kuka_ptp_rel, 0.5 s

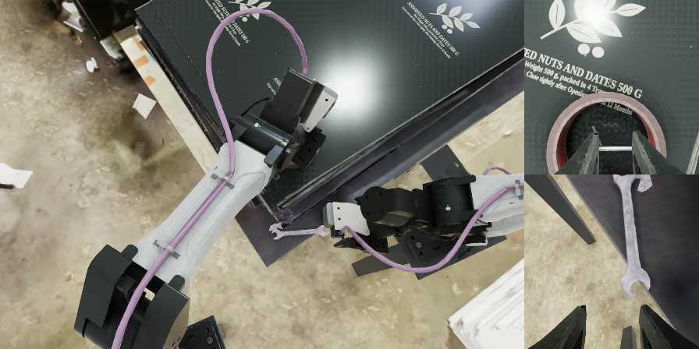R joints 66 58 13 -9 -6 3, 80 -88 37, 14 57 -81, 91 -39 -11, 34. L joints -54 105 85 -37 3 4, 268 -76 160, 27 -46 -84, -86 -51 0, 21. Camera 25 106 814, 29 -12 -95, -39 -92 0

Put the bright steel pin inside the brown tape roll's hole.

R: PTP_REL {A1 0.68, A2 5.87, A3 -0.67, A4 6.36, A5 2.45, A6 -0.90}
R: GRIP(34.5)
L: GRIP(16.9)
